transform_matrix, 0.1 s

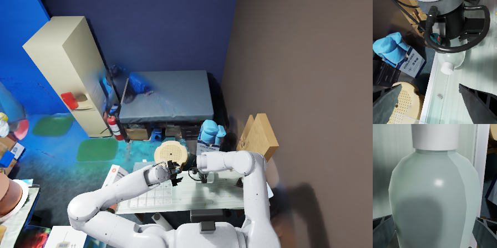R 420 -54 59, 7 -2 -100, 100 1 7, 70. L 393 97 210, 42 -52 -75, -91 -23 -35, 64. Camera -84 77 1257, 63 -2 -78, -4 -100 0
right matrix: -0.005 0.998 0.067 0.420 1.000 0.006 -0.017 -0.054 -0.017 0.067 -0.998 0.059; gripper: 0.070
left matrix: -0.010 -0.908 0.418 0.393 -0.824 -0.229 -0.518 0.097 0.566 -0.350 -0.746 0.210; gripper: 0.064

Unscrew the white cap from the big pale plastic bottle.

right matrix: 0.029 0.996 0.084 0.421 0.997 -0.035 0.067 -0.054 0.070 0.081 -0.994 0.066; gripper: 0.055
left matrix: -0.087 -0.921 0.379 0.398 -0.839 -0.137 -0.526 0.082 0.537 -0.364 -0.761 0.213; gripper: 0.063
